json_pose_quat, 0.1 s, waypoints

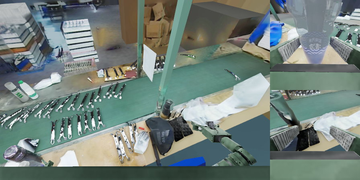R 491 -426 215, 75 -1 -66, -2 -100 0, 85. L 257 610 98, 50 79 -36, 84 -54 0, 83. Base. Camera 114 1 938, 68 0 -73, 0 -100 0
{"right": {"position": [0.491, -0.426, 0.215], "rotation": [0.003, 0.910, -0.009, 0.415], "gripper": 0.085}, "left": {"position": [0.257, 0.610, 0.098], "rotation": [0.272, -0.722, -0.397, -0.497], "gripper": 0.083}, "base": [0.000, 0.000, 0.000]}

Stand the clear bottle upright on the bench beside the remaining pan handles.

{"right": {"position": [0.491, -0.426, 0.214]}, "left": {"rotation": [0.271, -0.722, -0.397, -0.497], "gripper": 0.043}, "base": [0.000, 0.000, -0.001]}
